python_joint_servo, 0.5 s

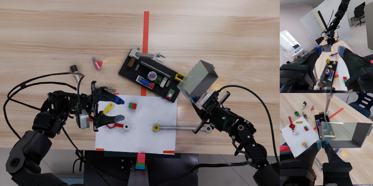R joints 9 69 -42 97 51 23 -9, 281 -151 162, 47 62 -63, 77 -63 -5, 3. L joints -29 -50 56 72 11 -30 -82, 236 72 268, -7 -98 16, -87 -2 -49, 45. Camera 222 20 1209, 7 0 -100, 4 -100 0
right.servo_j([0.165, 1.197, -0.739, 1.687, 0.882, 0.404, -0.162])
right.gripper.move(0.003)
left.servo_j([-0.513, -0.874, 0.972, 1.250, 0.196, -0.524, -1.428])
left.gripper.move(0.045)

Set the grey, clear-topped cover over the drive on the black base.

right.servo_j([0.043, 1.253, -0.743, 1.743, 0.593, 0.461, 0.313])
right.gripper.move(0.000)
left.servo_j([-0.580, -0.879, 1.070, 1.307, 0.132, -0.497, -1.365])
